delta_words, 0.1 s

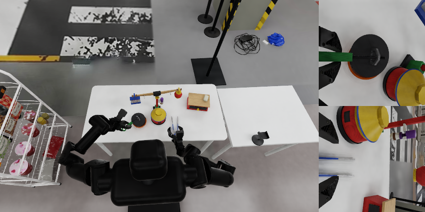R 141 1327 544, -11 40 91, 99 2 11, 65. L -241 1279 543, 37 85 39, 73 0 -68, 18. Camera 1395, 1 87 49, 100 -1 0

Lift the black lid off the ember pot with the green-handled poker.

R right 12 down 16 near 27 tipnear 5 cw 4 tipright 1 open 2 L left 7 up 4 away 25 tipaway 1 ccw 3 tipright 1 close 18
